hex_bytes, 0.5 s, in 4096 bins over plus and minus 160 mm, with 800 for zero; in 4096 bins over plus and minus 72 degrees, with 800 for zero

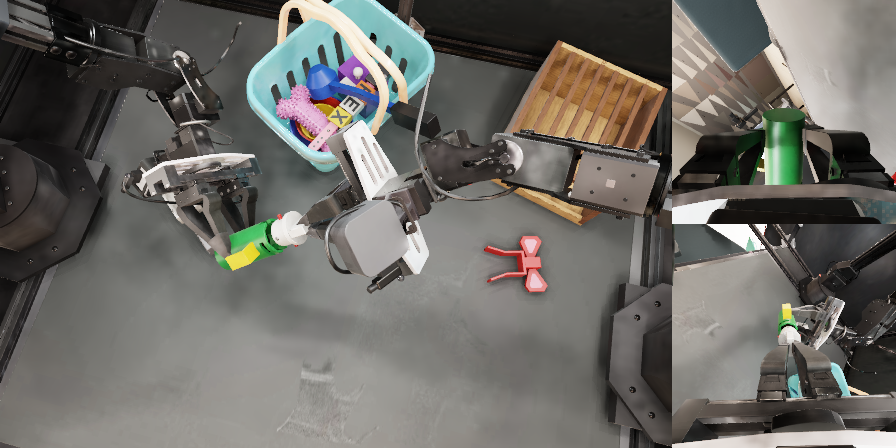R -35 493 148, -80 60 -9, -46 -50 73, 9. L -120 556 140, 34 28 -90, 49 76 42, 38. Camera 700, -1 96 29, 100 1 0

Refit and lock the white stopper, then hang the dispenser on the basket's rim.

80C7FF7F67FF8017FBFFF7678167E37F67F383CFFF
